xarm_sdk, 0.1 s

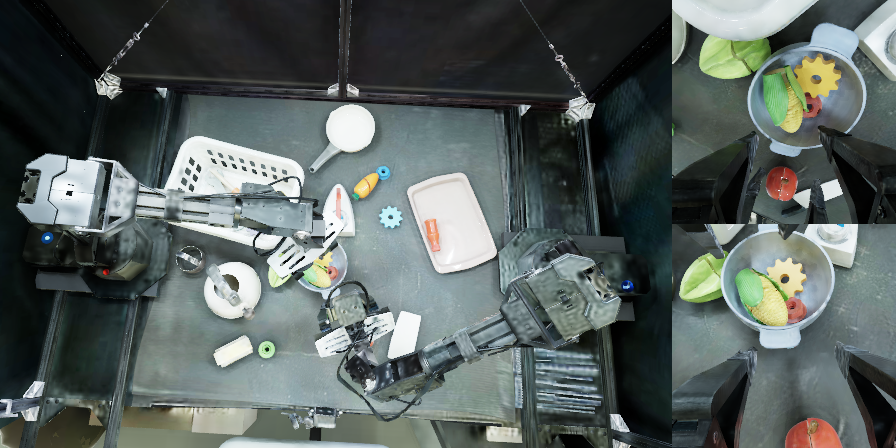R -85 -22 79, 69 30 -65, 40 -92 0, 60. L -15 43 108, -9 0 -100, 70 -71 -6, 48. Camera -164 -11 962, 26 1 -97, 5 -100 0
right.set_servo_cartesian([-85.4, -22.0, 78.9, 179.7, -49.1, 23.8])
right.set_gripper_position(850)
left.set_servo_cartesian([-15.2, 43.2, 108.0, -176.4, 3.8, 44.7])
left.set_gripper_position(672)

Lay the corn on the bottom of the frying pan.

right.set_servo_cartesian([-91.8, -13.5, 87.4, 180.7, -53.0, 23.5])
left.set_servo_cartesian([-14.8, 38.4, 114.9, -172.5, 0.3, 54.0])
left.set_gripper_position(664)
